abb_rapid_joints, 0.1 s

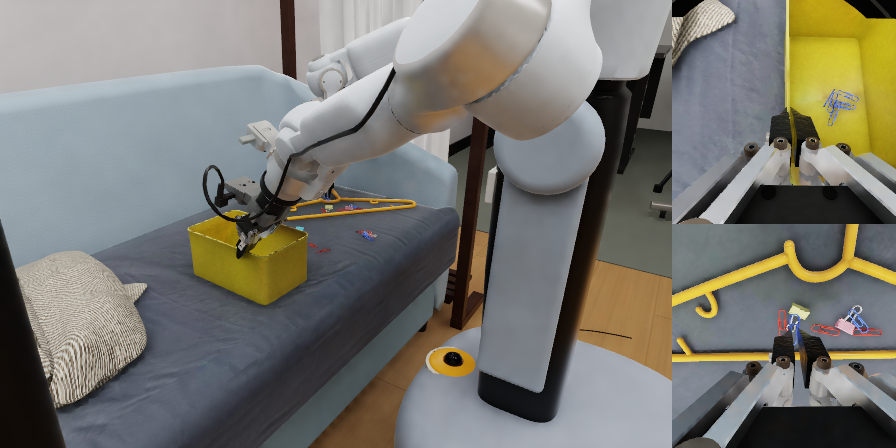R joints -6 75 -49 43 146 -15 65, 558 -127 42, 0 1 -100, -66 -75 -1, 6. L joints 68 -44 -2 -99 -60 27 -27, 430 307 88, 59 -1 -81, -2 -100 0, 3. Camera -156 846 484, 53 -75 -40, -82 -58 0
T_ROB_R: MoveAbsJ [-6.4,74.9,-49.1,43.1,146.3,-14.8,64.7], vmax, fine, tool0;
T_ROB_R: g_MoveTo 6.2;
T_ROB_L: MoveAbsJ [68.3,-44.0,-1.9,-99.4,-59.9,27.3,-26.6], vmax, fine, tool0;
T_ROB_L: g_MoveTo 2.5;

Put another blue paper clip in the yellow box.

T_ROB_R: MoveAbsJ [-6.4,74.8,-48.9,43.4,146.4,-14.7,64.9], vmax, fine, tool0;
T_ROB_R: g_MoveTo 0.0;
T_ROB_L: g_MoveTo 0.0;
